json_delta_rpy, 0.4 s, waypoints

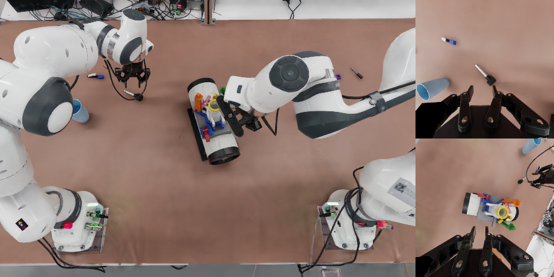R 263 -89 320, 23 14 -96, 83 49 27, 26. L 519 344 103, -13 28 -95, 20 -93 -30, 50. Camera -87 14 1038, 35 0 -94, -1 -100 0

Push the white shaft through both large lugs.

{"right": {"position": {"x": 0.0, "y": -0.1, "z": 0.0}}, "left": {"position": {"x": -18.4, "y": -17.8, "z": -5.3}, "rotation": {"roll": 0.5, "pitch": -18.3, "yaw": 23.4}}}
